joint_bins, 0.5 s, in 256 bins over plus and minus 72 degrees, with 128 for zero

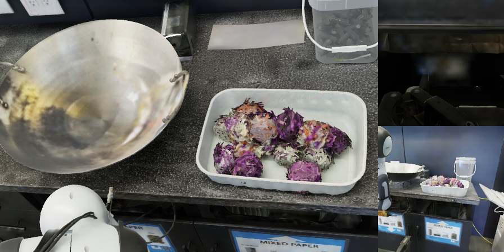R joints 16 81 21 -78 -153 120 149, 701 359 -139, 95 2 -31, -2 100 0, 88. Camera 158 -196 873, 56 29 -78, 20 -96 -21

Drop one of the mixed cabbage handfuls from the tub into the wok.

128 125 129 120 128 124 130 226
